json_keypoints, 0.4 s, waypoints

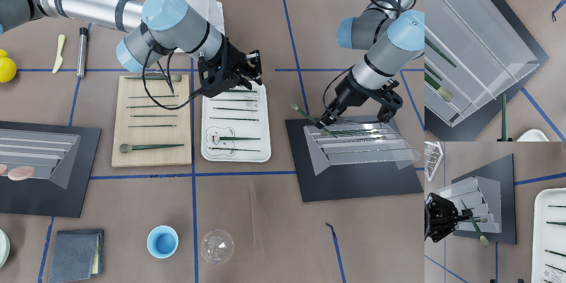R 431 151 233, 1 69 -72, -1 -72 -69, 27. L 512 347 151, 16 -23 -96, 73 -63 27, 7. Camera 847 -13 808, -40 8 -91, 6 100 6
{"right": {"points": [429.6, 67.8, 319.7, 431.3, 167.7, 249.3, 430.8, 133.8, 216.8]}, "left": {"points": [492.8, 374.8, 266.7, 521.4, 338.8, 155.1, 501.6, 355.7, 147.8]}}

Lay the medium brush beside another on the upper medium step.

{"right": {"points": [430.1, 67.7, 319.4, 431.0, 167.8, 249.1, 430.9, 133.8, 216.5]}, "left": {"points": [483.5, 485.8, 229.2, 522.8, 480.1, 115.5, 503.4, 482.2, 110.5]}}
